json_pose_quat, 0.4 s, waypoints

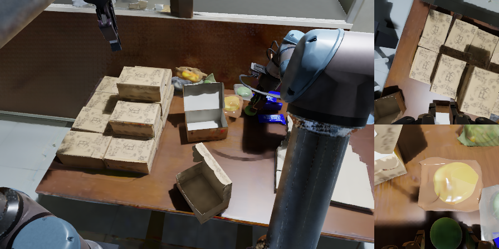R 665 -153 48, -1 28 -96, 99 -9 -3, 57. L 435 261 423, 2 -6 -100, 94 33 0, 20. Camera -117 -10 764, 66 11 -74, 15 -99 -1
{"right": {"position": [0.665, -0.153, 0.048], "rotation": [0.105, -0.734, -0.664, -0.091], "gripper": 0.057}, "left": {"position": [0.435, 0.261, 0.423], "rotation": [0.028, 0.577, 0.816, -0.019], "gripper": 0.020}}

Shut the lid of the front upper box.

{"right": {"position": [0.665, -0.116, 0.132], "rotation": [0.069, -0.871, -0.483, -0.057]}}
